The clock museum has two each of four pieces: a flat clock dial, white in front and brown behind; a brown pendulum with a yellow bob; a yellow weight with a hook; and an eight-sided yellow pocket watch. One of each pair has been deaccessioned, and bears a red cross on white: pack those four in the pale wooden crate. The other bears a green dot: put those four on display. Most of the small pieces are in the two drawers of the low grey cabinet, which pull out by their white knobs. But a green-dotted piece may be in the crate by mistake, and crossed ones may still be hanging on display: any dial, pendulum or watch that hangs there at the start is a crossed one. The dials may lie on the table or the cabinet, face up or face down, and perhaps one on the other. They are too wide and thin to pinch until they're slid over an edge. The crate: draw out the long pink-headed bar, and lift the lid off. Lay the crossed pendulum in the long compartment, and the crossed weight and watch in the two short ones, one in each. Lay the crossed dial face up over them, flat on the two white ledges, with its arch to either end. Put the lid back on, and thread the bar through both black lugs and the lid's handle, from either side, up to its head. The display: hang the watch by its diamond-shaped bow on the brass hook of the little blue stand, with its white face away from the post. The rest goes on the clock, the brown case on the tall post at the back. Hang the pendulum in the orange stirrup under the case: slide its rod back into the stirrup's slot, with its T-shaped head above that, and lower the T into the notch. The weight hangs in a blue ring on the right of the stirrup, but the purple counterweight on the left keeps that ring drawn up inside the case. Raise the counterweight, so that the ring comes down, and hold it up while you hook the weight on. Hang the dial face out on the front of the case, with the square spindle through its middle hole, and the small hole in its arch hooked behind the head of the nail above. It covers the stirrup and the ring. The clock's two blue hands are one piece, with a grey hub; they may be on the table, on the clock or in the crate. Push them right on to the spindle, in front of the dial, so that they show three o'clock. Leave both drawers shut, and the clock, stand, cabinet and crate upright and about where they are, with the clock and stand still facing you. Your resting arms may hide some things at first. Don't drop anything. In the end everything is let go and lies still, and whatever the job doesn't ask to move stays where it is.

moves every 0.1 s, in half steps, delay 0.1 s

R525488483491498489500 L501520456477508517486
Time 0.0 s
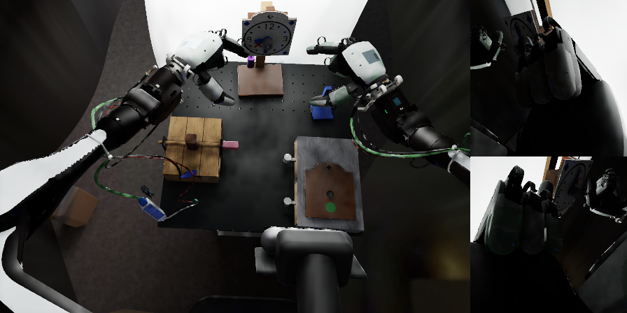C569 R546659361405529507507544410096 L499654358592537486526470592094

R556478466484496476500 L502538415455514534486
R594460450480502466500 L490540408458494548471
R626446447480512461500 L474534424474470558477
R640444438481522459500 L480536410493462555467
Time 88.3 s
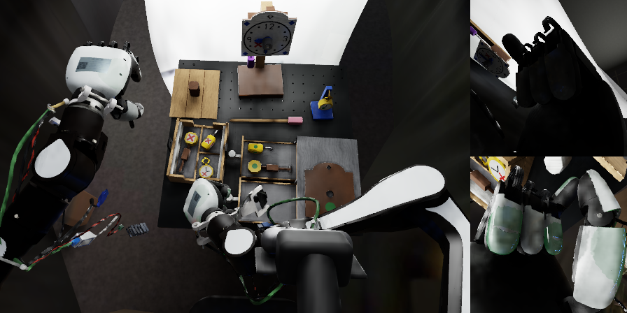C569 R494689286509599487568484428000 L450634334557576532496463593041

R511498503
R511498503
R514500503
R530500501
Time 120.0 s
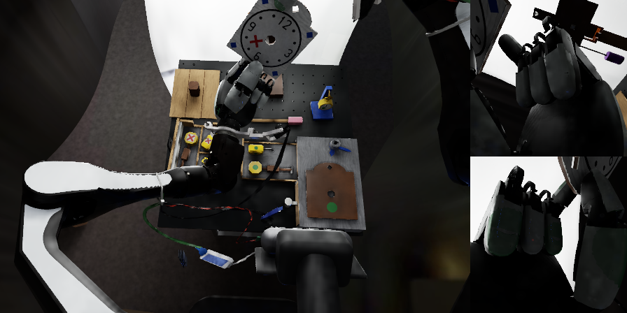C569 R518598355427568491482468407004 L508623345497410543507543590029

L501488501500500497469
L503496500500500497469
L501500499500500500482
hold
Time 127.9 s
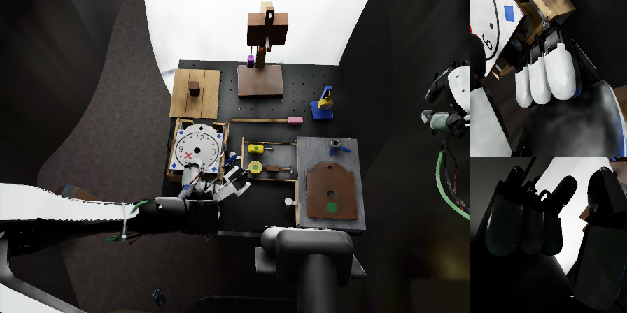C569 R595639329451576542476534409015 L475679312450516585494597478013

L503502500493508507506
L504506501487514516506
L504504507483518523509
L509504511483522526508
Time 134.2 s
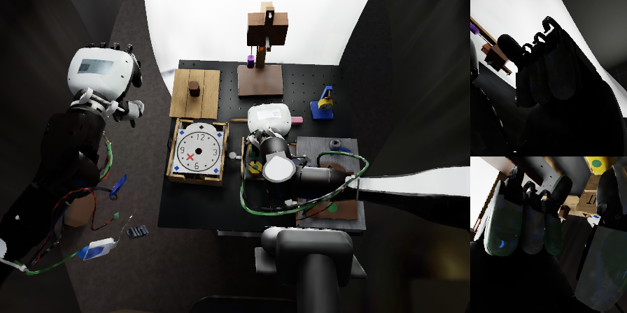C569 R513682328451586513485506401030 L451634333557576531497463593026

hold
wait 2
R499510501499498499500
R499520501499496499500
R497518500
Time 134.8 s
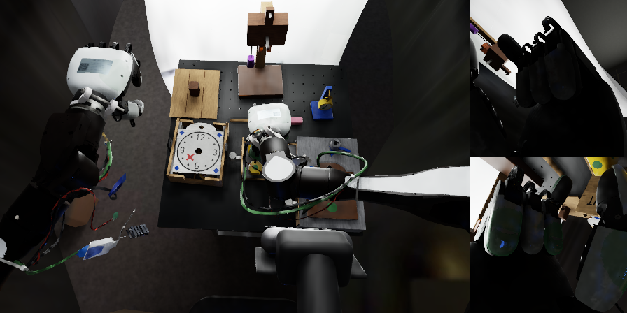C569 R513683329452587512485506401030 L451634334557575532497463593026

R497518497497496500500
R497516500499494501500
R497518500
R500518500499496499500
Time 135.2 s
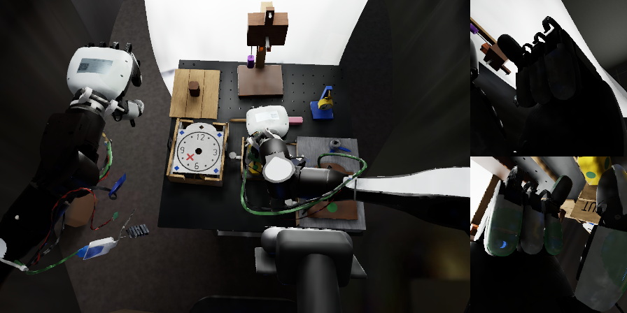C569 R512686329451586510488505401030 L451634334557575532497463593026

R500514500
R497512500
R497514500500496500500
R497510500500496500467
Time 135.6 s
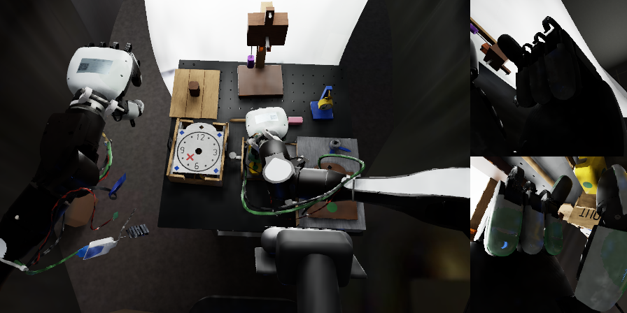C569 R512689329451587510490505401031 L451634334557575532497463593026

R501508499499498499467
R501502499499500499481
R500502500500500500483
R500502500500500500483
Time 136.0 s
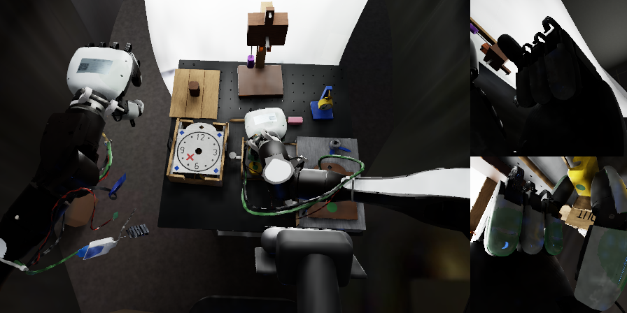C569 R512690329451587509491505401021 L451634334557575532497463593026

R501502499499500499483
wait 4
R500484500 L523516520497498492500
R500466500 L546532539494496483500
R501450513503486494490 L571558559487498485505
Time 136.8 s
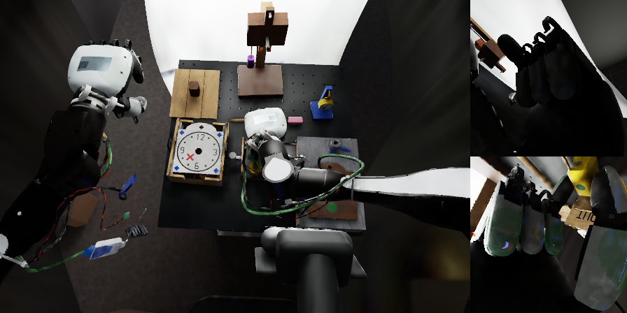C569 R512689328452588507491503400021 L453634336562571533492463593026

R504442527507472487490 L590568572484500479505
R512448545510456479490 L605572579484500476505
R516460555513442470490 L609574580486500475505
R517468559517436469490 L612574580486502475505
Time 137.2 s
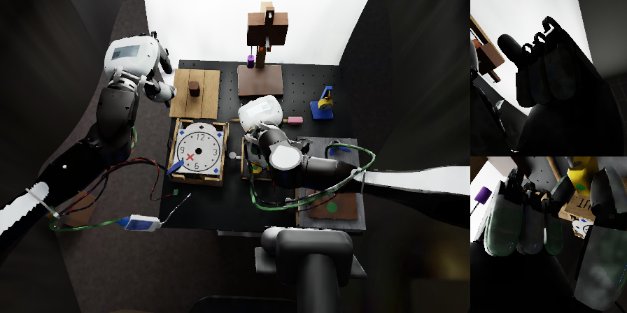C569 R513682332465594499518505402021 L466644350573561531482473595026

R517470559521436470490 L614576578486502475505
R519470558525436472490 L614576578486500472505
R520472556528438474490 L612578577484500473505
R523474556532442473490 L612578574484500473506
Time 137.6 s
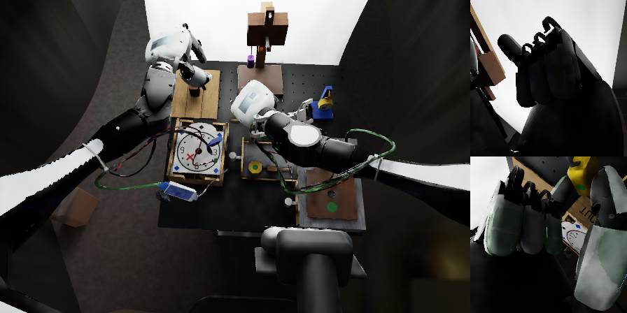C569 R515678342489599503562510422021 L483655365583547529475485596027

R526476556535448470490 L612576571486500472505
R526476556541444476490 L594562553489502480505
R523480554541436484490 L572550535491502489505
R529480556548436483490 L545530517496502493505
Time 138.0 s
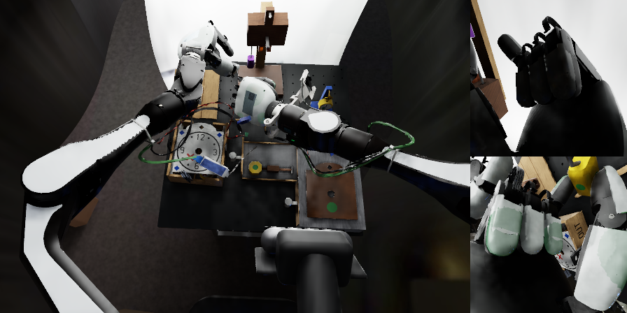C569 R518672353502596529591511459021 L499665378590534527472497596027

R533482555547448490490 L521520504499502499505
R536482558555452487490 L504512499499500501505
R531484556556454488490 L497508497
R524490555548462491490 L497506497
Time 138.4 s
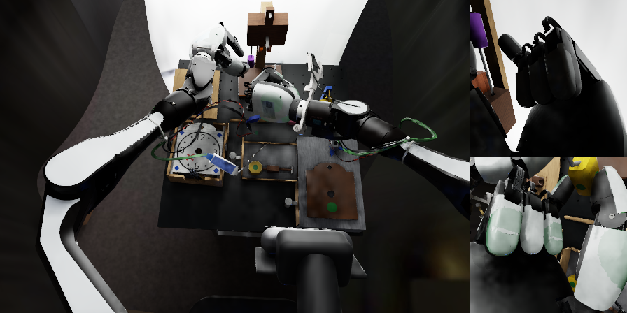C569 R523668364494577563600508500021 L504668379591532526473499596028

R514494554542470494490 L497506497
R500498542525482497490 L499506499
R487504530510490499490 L499504499
R482502513503494500490
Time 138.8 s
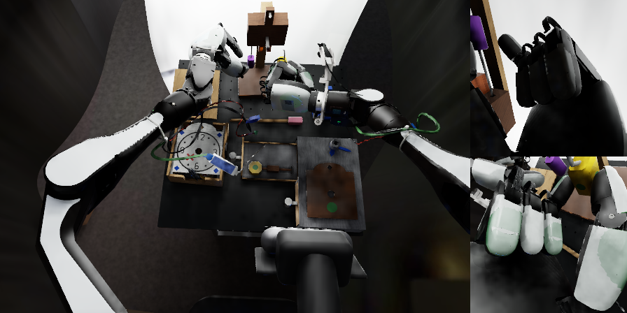C569 R528666374486560578599500517021 L503668379591533526472499596028

R483500503
R487496499
R493496499
R497494500
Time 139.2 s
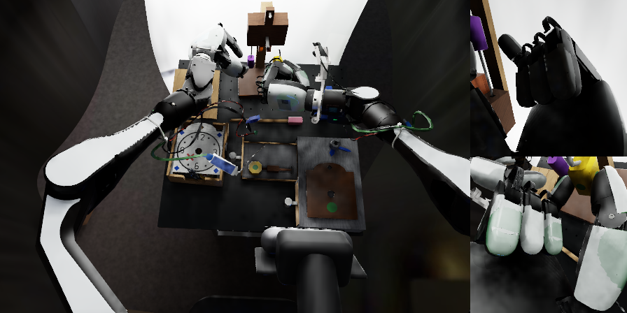C569 R526667375484560578598500519021 L503668379591533527472499596028

R497494500
R497494500
hold
hold
hold
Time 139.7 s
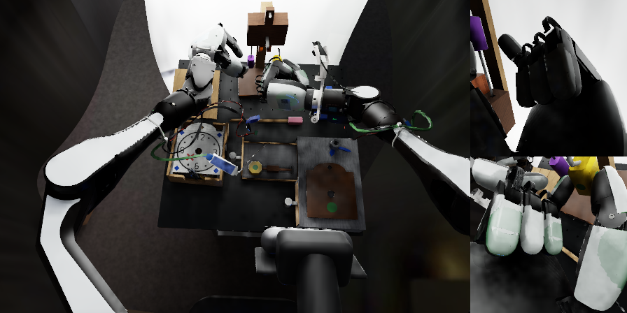C569 R525667375484560579598501520021 L503668379591533527472499596028

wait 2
L509506503
L517510506
L514508506
L520508503
L518506504
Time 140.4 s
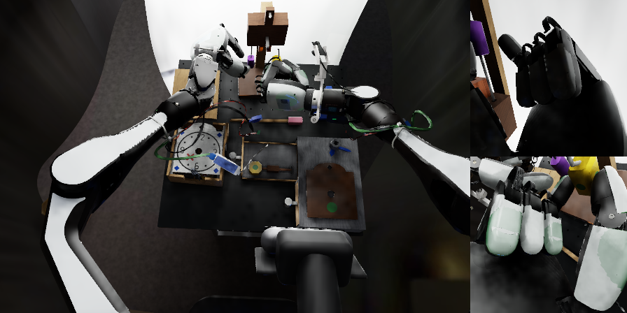C569 R525666375484560578598501520021 L504670380590533527472499596028

L517506506
L517506506
L513504504
L511504503
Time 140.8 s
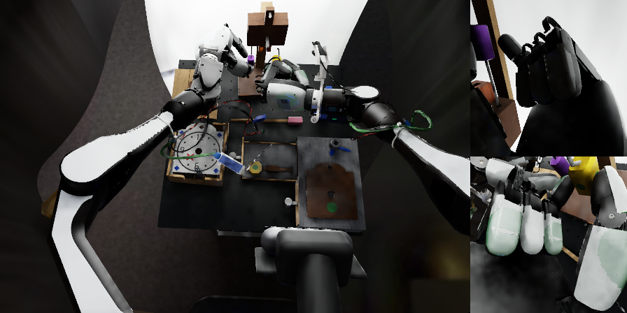C569 R525666375484560579598501520021 L507671381590533527472499596028

L513504501
L509504503
L506502503
hold
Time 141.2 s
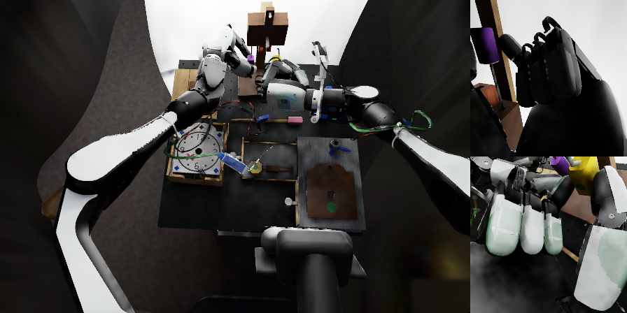C569 R525666375484560579598501520021 L508671381590533527472499596028

hold
hold
L500498500500502500470
L500498500500502500470
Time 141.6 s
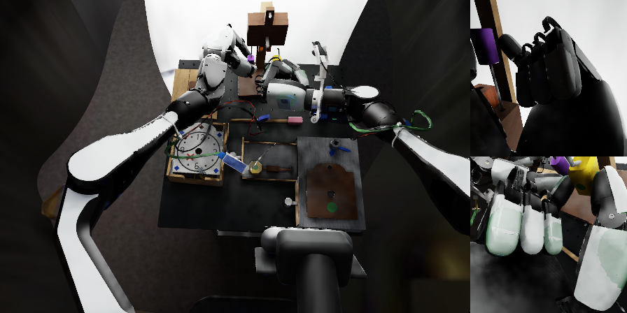C569 R525666375484560579598501520021 L509671382590533527472499596025

L500498500500500500481
L500498500500500500486
L500498500500500500486
L500498500500500500486
L500490500
L500482500
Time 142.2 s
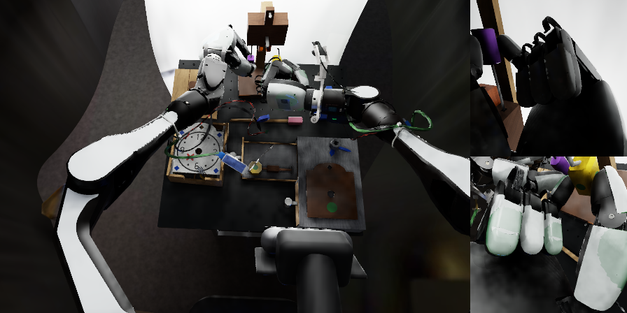C569 R525666375484560579598501520021 L509671381591533526473500596018

L500474500
L500466500
L500462500
L500462500
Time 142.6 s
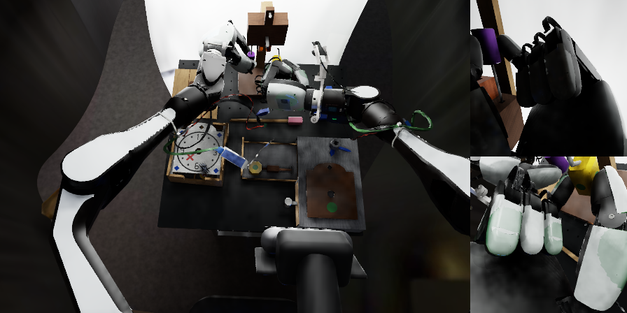C569 R525666375484560579598501520021 L509667381590534526473500596018

L500470500
L500476500
L500486500
L500492500
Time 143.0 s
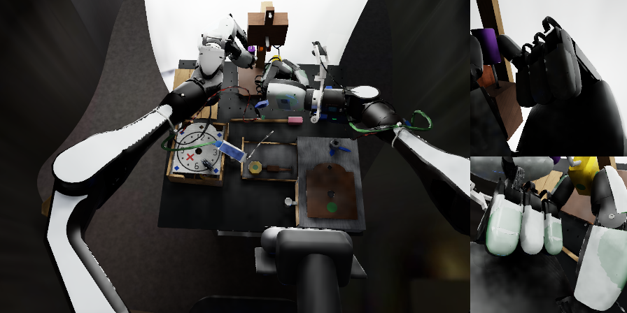C569 R525666375484560579598501520021 L509663381590534526473500596018

L500496500
L500496500
L500496500
L500496500
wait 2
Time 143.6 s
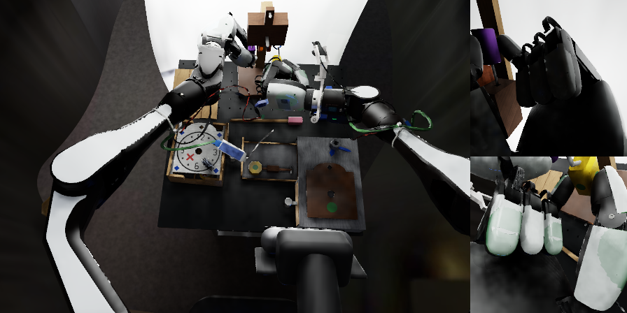C569 R525666375484560579598501520020 L509662381591534526473500596018

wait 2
R500498503501498496490
R500496506506498491490
R499494507506498491490
R499494507504498493490
